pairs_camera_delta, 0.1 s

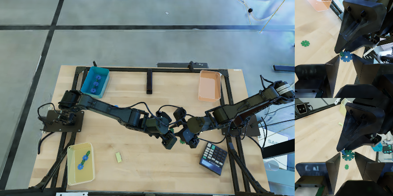R 125 153 859, -72 27 64, -46 -87 -15, 35. L 108 174 849, 70 34 62, 46 44 -77, 31. Camera 1027, 0 -42 -91

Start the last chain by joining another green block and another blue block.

R: position x=+3 y=-6 z=+1 rotation rx=+0.1 ry=+0.0 rz=+0.0 grip=+7 | L: position x=+1 y=-3 z=+0 rotation rx=+0.5 ry=-0.1 rz=-0.9 grip=-6
